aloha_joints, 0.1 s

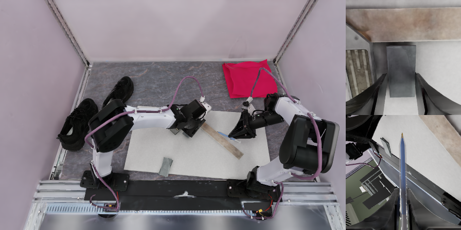R joints -12 90 54 -68 -49 -5, 192 -219 119, -3 77 -63, -22 -62 -75, 9. L joints -55 112 73 -19 -8 -12, 252 -53 33, 38 -34 -86, -67 -75 0, 37. Camera -139 -13 851, 49 5 -87, 6 -100 -3
[-0.965, 1.961, 1.266, -0.335, -0.136, -0.209, 0.45, -0.206, 1.577, 0.936, -1.178, -0.847, -0.095, 0.11]

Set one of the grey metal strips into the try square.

[-0.965, 1.961, 1.266, -0.335, -0.136, -0.209, 0.74, -0.206, 1.577, 0.936, -1.178, -0.847, -0.095, 0.00]
